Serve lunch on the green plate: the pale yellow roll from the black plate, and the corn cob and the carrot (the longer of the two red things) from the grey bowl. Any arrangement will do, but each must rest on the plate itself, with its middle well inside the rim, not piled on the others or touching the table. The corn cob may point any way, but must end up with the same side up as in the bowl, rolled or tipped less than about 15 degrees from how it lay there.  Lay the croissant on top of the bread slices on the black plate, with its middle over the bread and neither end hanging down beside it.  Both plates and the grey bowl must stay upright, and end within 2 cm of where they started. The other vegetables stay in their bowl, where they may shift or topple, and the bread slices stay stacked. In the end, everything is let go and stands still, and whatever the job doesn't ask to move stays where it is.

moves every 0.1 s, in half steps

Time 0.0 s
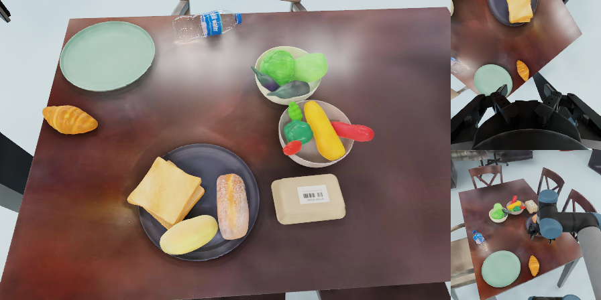C563 R402583344501600501438501421085

R501522502500496500500
R500542504500492500500
R499576509500484500500
R500594511500482500500
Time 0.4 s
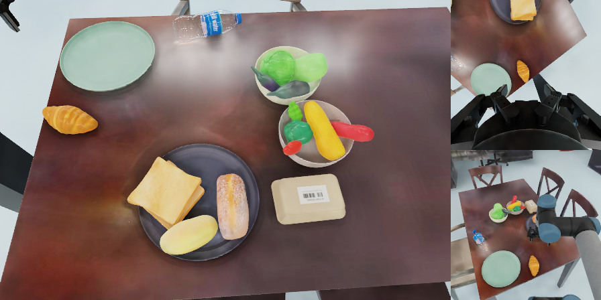C563 R403591345501600500443501418085

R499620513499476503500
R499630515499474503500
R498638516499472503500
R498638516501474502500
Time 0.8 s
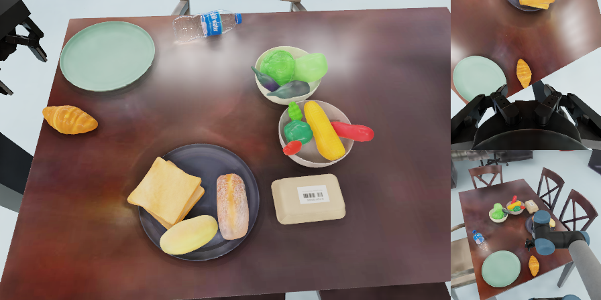C563 R403614347501600500457500410085

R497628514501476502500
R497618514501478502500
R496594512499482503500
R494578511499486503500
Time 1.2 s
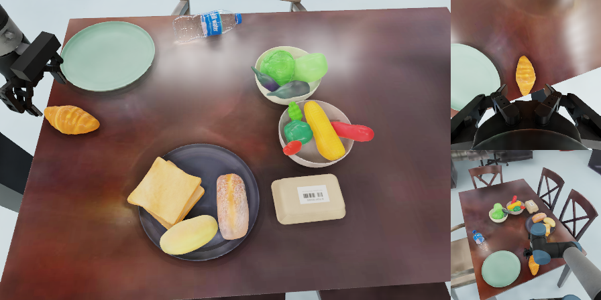C563 R404633349501600499469500405085

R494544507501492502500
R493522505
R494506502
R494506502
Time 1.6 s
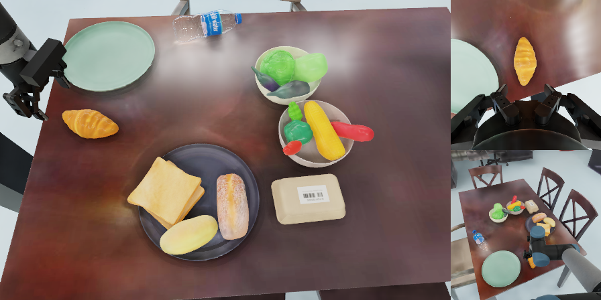C563 R404636350501600500471500404085

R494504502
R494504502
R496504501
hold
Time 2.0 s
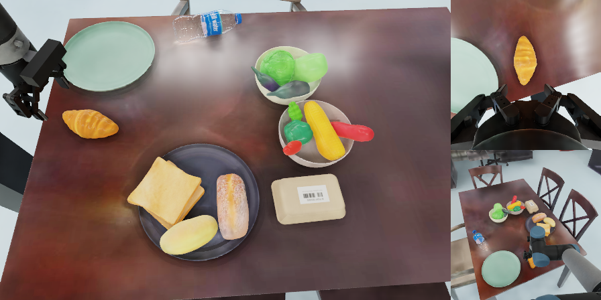C563 R403637350500600500471500404085

hold
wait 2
R521500494
R542502488
R566510483
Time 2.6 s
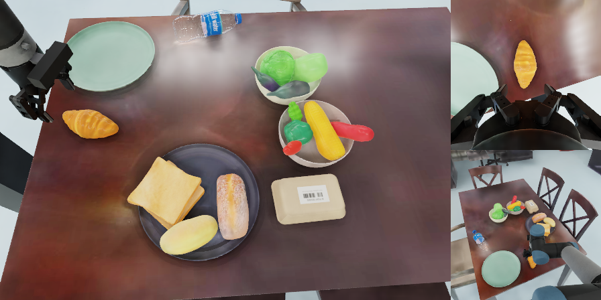C563 R408637349500600500471500404085

R574520482
R557542487
R531560492
R507564497
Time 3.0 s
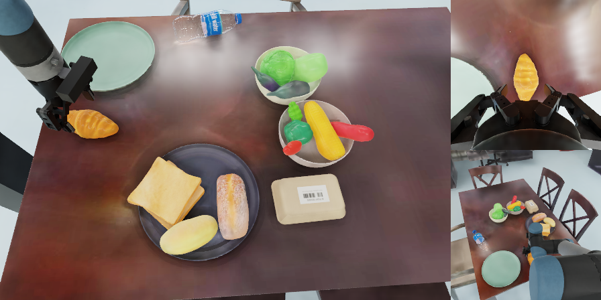C563 R416645347500600500471500404085

R504554499
R502544499
R502540499
R500528500
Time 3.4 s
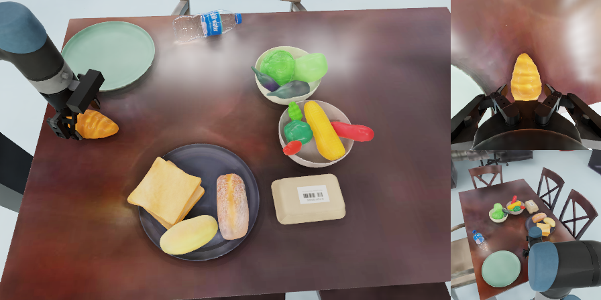C563 R416653346500600500471500404085

R500518500
R500508500500502500460
R502504499500502500460
R500500500500500500460
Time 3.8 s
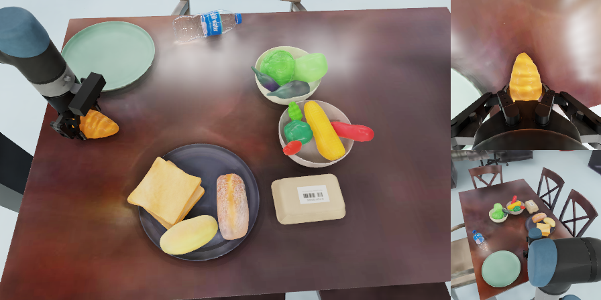C563 R416655347500600500470500405063

R500500500498500501460
R500500500500500500460
R502498499500500500460
R502474499500498500460
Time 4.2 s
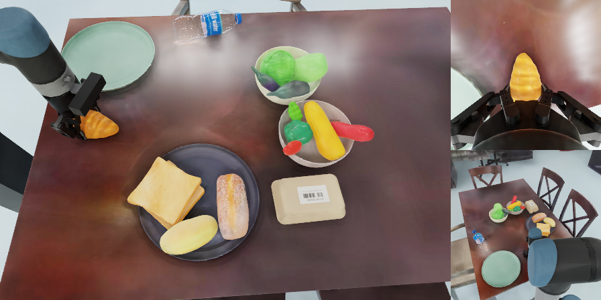C563 R416655347500600500470500404060

R502452499
R504412499
R504392499
R523382482500494500490
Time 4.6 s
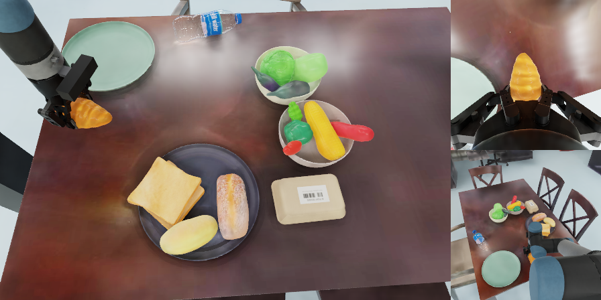C563 R416640346499600500471500404060

R542392464500486500490
R577430434499466503490
R595460418500454504490
R611490404500446506490
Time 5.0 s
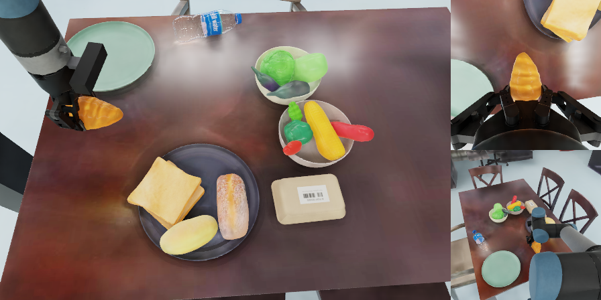C563 R429628335497600499492499400060

R613494403500448506490
R605500406500450504490
R599500412500454504490
R578500429500464504490
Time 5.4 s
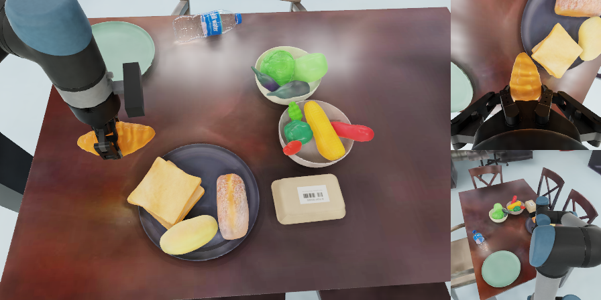C563 R448628319494600498522500402060

R564500443500472504490
R533500470499486503490
R516500485500494500490
hold
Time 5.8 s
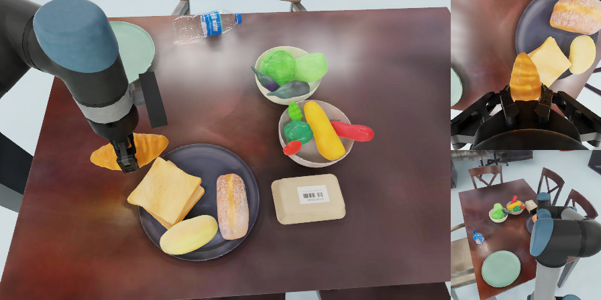C563 R454628314493600498531500405060

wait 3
R514502486
R529506474
R549514455
R557518448
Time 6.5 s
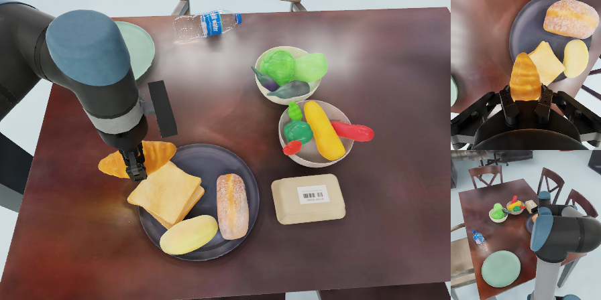C563 R459630309493600498531500405060

R557522448501498502490
R550524457
R533528470
R523530481
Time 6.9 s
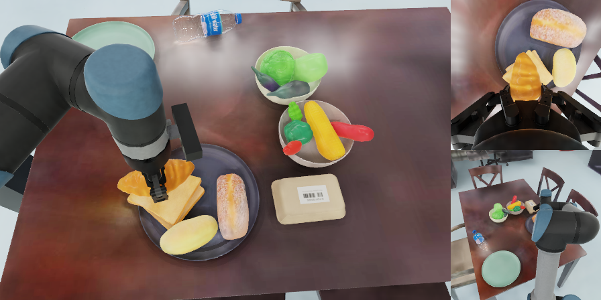C563 R467634302493600498532500405060

R509532490
R508532493
R503526497
R501518497
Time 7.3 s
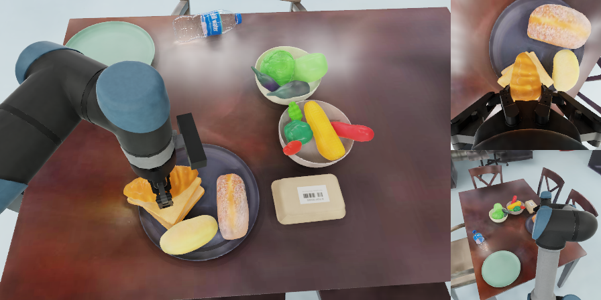C563 R469639301493600498532500405060

R497510499498500501525
R497508499498500501525
R498506501500500500525
R499504503500500500517
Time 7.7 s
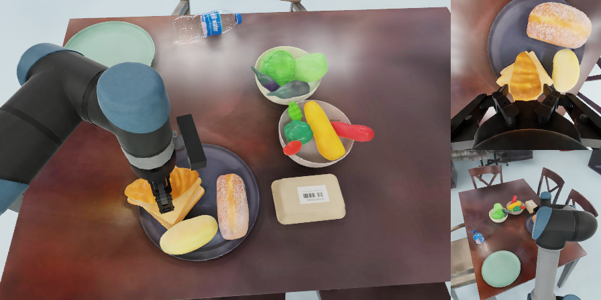C563 R469639301493600497532499405083

R499504503
R498504501
hold
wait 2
R503478501
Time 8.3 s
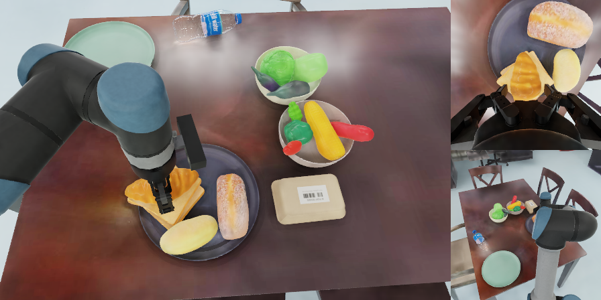C563 R468639301493600497532499405085

R503456501
R509424495504498499500
R513410489506498498500
R540436448512496498484
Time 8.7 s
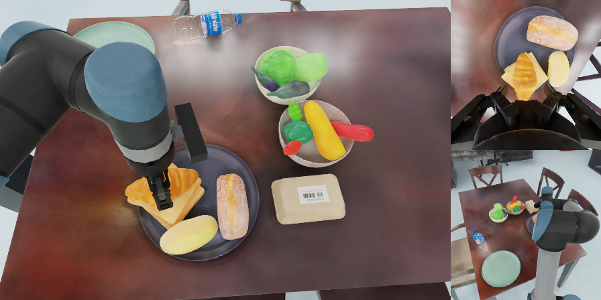C563 R470628300493600500533502406084

R560474412516494496484
R573508390518492495486
R567512397516492496500
R554514417512494498500
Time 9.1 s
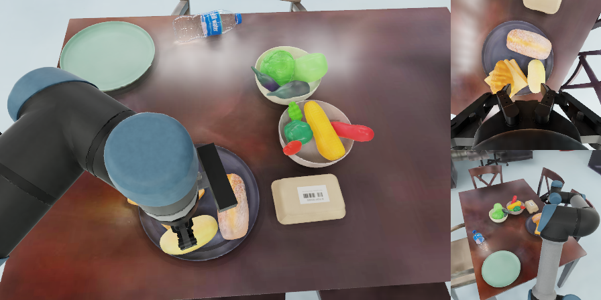C563 R481629283494599510537511408069

R545510433510496498500
R525506465
R512500482
hold
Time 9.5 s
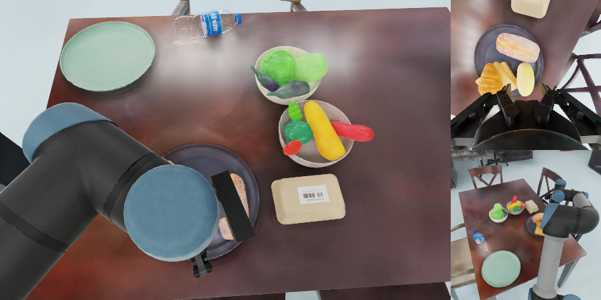C563 R486630276495599513538514409069

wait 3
R505516507
R509534512
R509556518
R506564517
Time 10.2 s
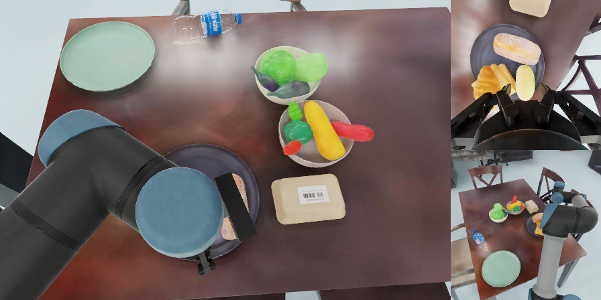C563 R487636278495599513538513409069

R502562516
R500552511
R497542510
R497540508
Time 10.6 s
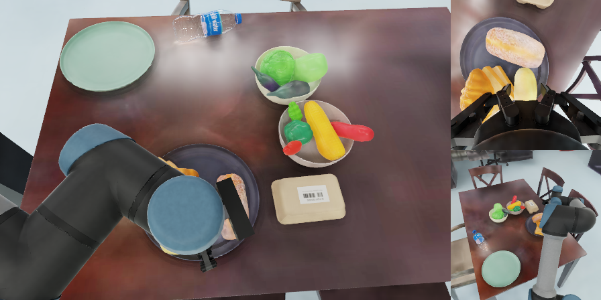C563 R487644279495599513538513409069

R497530508
R498522507
R498512507500500500460
R498510505501500502460
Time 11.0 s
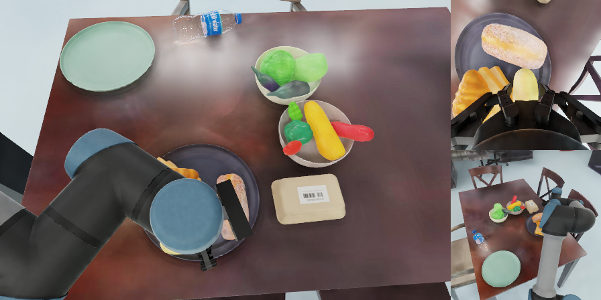C563 R487647280495599512538513409058

R498506505501500502460
R500502504501500502460
R500502504500500500460
R499502503500500500460
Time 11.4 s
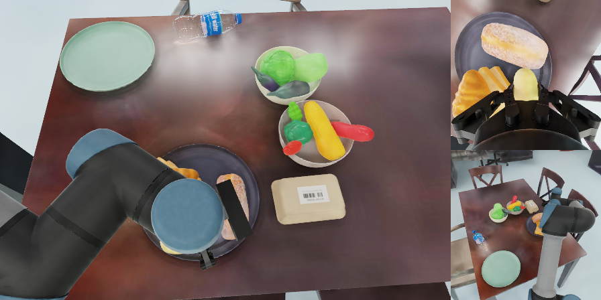C563 R487648280495599513538514409047

R501484497500500500460
R504466494
R504438494
R502422495
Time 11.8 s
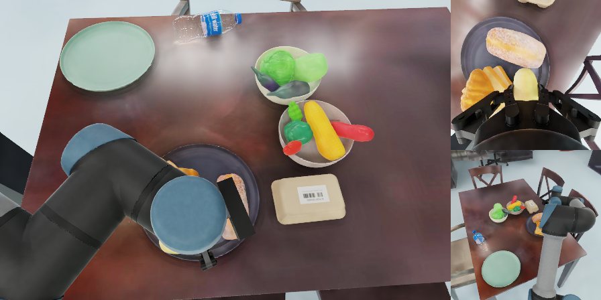C563 R487642279494599513538514409047

R500404496
R501400497
R503410497
R503424497
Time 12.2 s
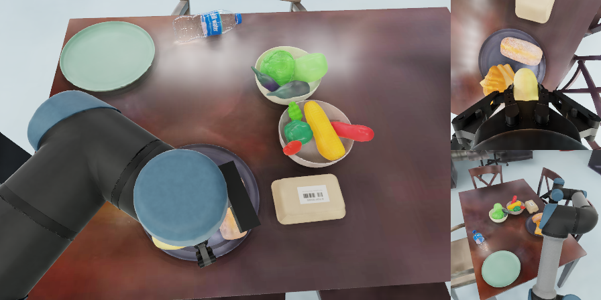C563 R487627279494599513538514409047

R501454497
R501474497
R501490497
R501490497
R501492497
R501492497
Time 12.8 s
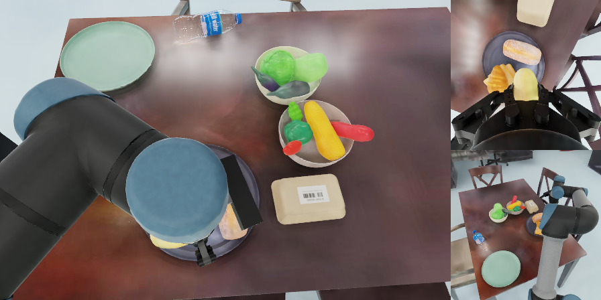C563 R487624279494599513538514409047

R501494497
R500496500
hold
hold
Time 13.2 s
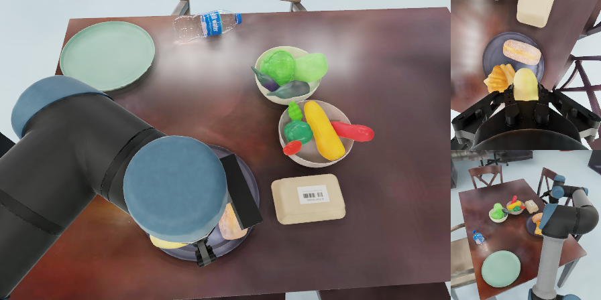C563 R487623279495599513538514409047

hold
hold
R486500525
R474498549
R452498587
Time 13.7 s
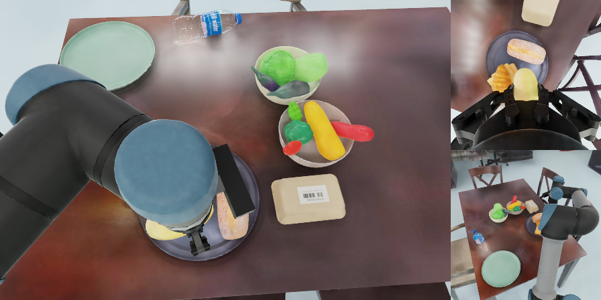C563 R484623284495599513538514409047

R442498606
R431500627
R429500633
R427500638
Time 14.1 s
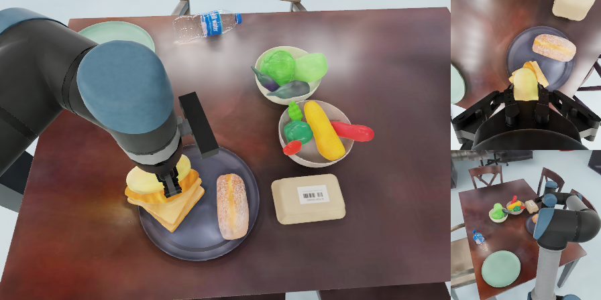C563 R472622306495599512538514409047

R426500636
R426500636
R426502636
R426502636500498500490
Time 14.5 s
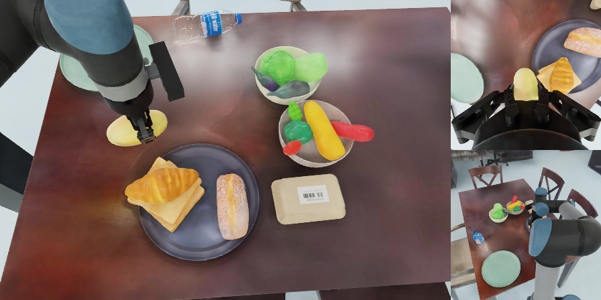C563 R459622330495599512538513409047

R426502636
R426502636
R426502636
R424502637
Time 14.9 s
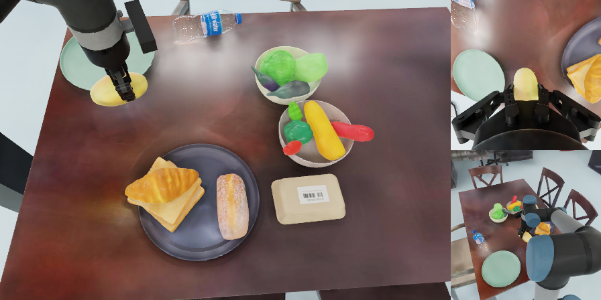C563 R446622354495599512539513409047

R424500637
R424500637
R426502636
R424504637
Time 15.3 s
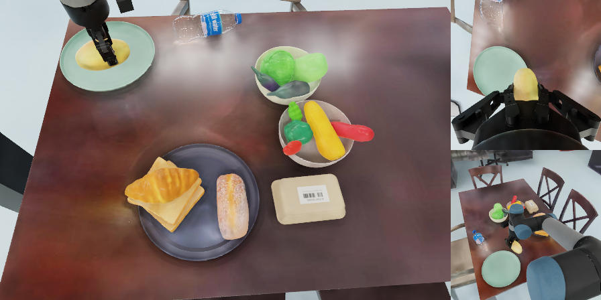C563 R433622378495599512539513409047

R423502635500498500490
R423504635
R423506635
R429534626
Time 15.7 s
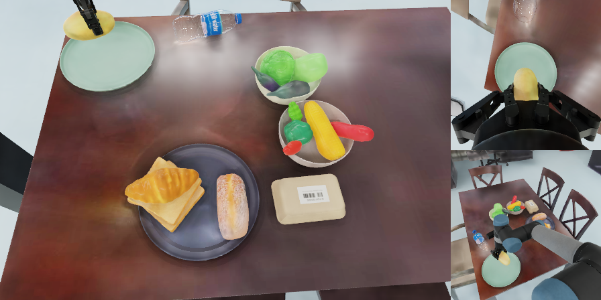C563 R420622402495599512540513409047

R432560618
R451588583
R464596557
R483586524
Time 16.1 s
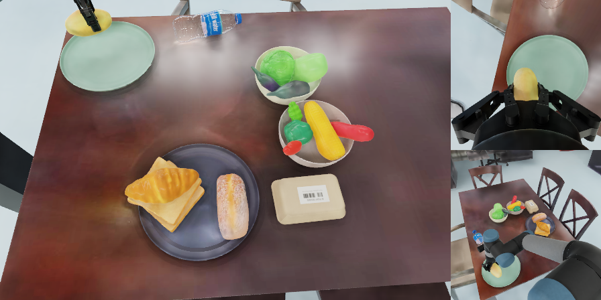C563 R412636416496599512540513409047

R488570513
R493554505
R493550503
R494536500
